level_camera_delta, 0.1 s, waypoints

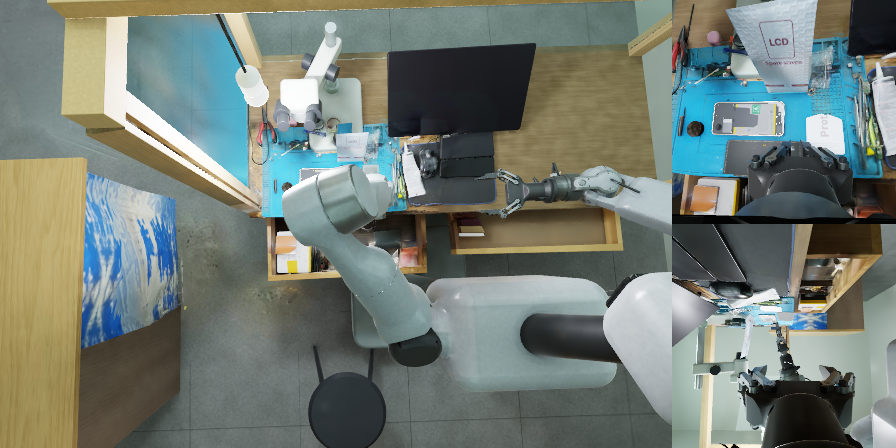R 392 980 177, -98 17 -4, 4 0 -100, 89. L 71 1102 215, -8 96 26, 100 7 4, 18. Camera 1164, 0 100 10, 100 0 0

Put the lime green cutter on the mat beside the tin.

R500500500501500500500 L531500501503498496501
